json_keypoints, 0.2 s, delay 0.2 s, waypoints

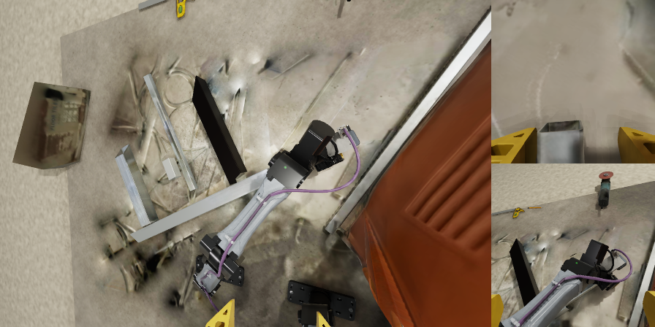R 267 -126 468, 89 12 -44, 4 -98 -18, 93. L 487 -183 16, 27 -45 -85, -86 -51 0, 49. Camera 457 -170 696, -6 36 -93, 5 -93 -36
{"right": {"points": [160.8, -140.0, 521.4, 265.1, -70.4, 478.3, 269.7, -181.5, 458.1]}, "left": {"points": [454.9, -129.3, 117.8, 457.1, -201.0, 15.5, 516.5, -165.9, 15.5]}}

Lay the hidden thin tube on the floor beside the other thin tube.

{"right": {"points": [160.6, -140.3, 521.2, 264.6, -70.5, 477.5, 269.4, -181.6, 457.5]}, "left": {"points": [443.9, -113.5, 133.9, 445.7, -191.1, 36.0, 506.7, -157.0, 35.1]}}
